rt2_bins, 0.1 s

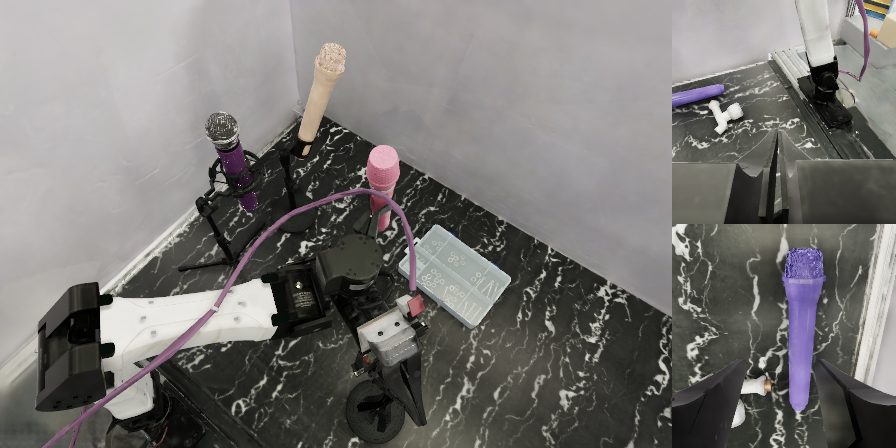R 408 -429 152, 44 0 -90, 0 -100 0, 54. L 242 -60 310, -41 -91 0, -91 41 1, 0. Camera 149 -3 853, 39 29 -87, 61 -79 0

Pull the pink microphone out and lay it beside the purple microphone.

0 128 128 128 128 128 128 101 132 137 133 129 128 136 255
